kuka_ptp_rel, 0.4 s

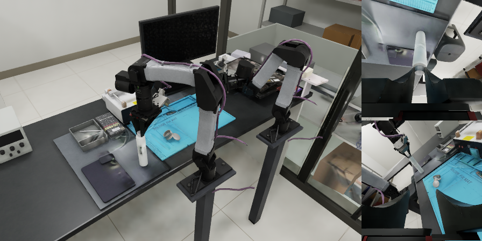R joints 18 87 21 74 -57 40, 247 13 184, 26 96 7, 81 -18 -56, 61. L joints 28 87 81 -84 -1 102, 214 381 180, -3 0 -100, -96 -27 3, 21. Camera -489 728 846, 62 -47 -62, -60 -80 0

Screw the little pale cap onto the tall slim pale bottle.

R: PTP_REL {A1 0.16, A2 -0.09, A3 -0.23, A4 0.02, A5 0.36, A6 0.14}
R: GRIP(59.7)
L: PTP_REL {A1 0.12, A2 -0.69, A3 -3.50, A4 2.70, A5 -0.07, A6 3.52}
L: GRIP(0.0)
